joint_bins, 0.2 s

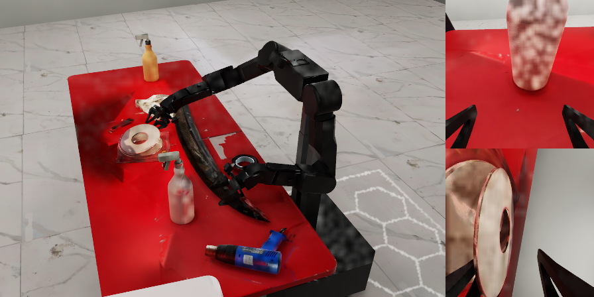R joints -30 49 35 -71 42 11 -21, 567 -366 81, 82 43 -37, 32 18 93, 59. L joints -3 -6 2 112 5 0 -42, 441 238 91, 93 1 -38, 0 -100 -3, 99. Camera 875 1481 1208, -29 -77 -56, -94 35 0

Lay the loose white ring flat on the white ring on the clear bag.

128 127 128 130 129 128 128 252 128 128 128 128 128 128 128 252
